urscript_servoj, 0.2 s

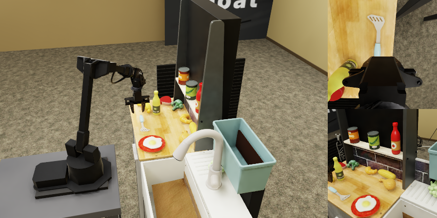R joints 56 22 7 1 61 144, 195 299 51, -1 0 -100, -100 -5 1, 34. Camera 126 -692 661, 15 84 -53, 98 -18 -1
servoj([0.9842, 0.3914, 0.1155, 0.0119, 1.0582, 2.5200])
rq_move(100)

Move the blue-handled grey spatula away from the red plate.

servoj([0.9517, 0.3866, 0.1391, 0.0133, 1.0372, 2.5306])
rq_move(107)
